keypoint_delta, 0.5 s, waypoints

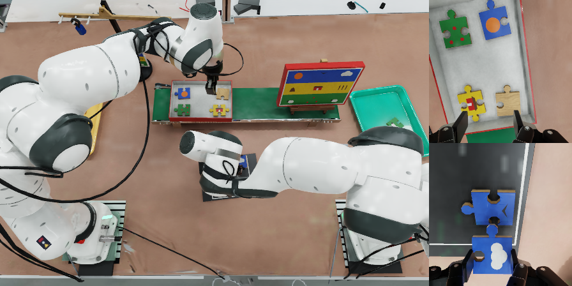R 76 992 258, 50 87 5, -10 0 99, 51. L -26 853 525, 4 100 -1, 19 0 98, 62. Camera 1042, -3 95 32, 100 3 0

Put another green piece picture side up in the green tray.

R498501501497500539505500459 L521542521485500498495500506
